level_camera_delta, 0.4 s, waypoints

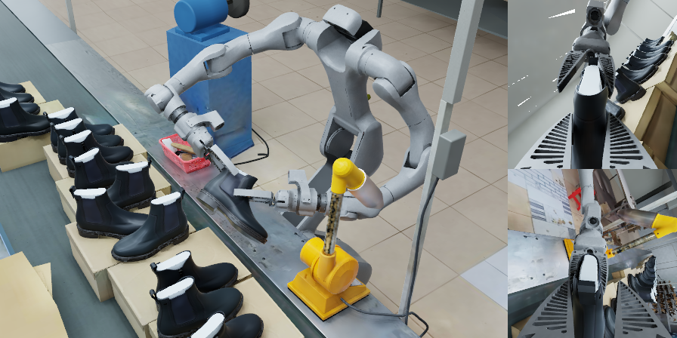R -64 992 1415, 65 50 -57, 10 -80 -59, 79. L -47 1038 1380, -99 -11 2, -7 73 68, 58. Camera 1312, 0 56 83, 100 0 0

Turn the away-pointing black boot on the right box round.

R450470543501500502501 L481501483510491493459
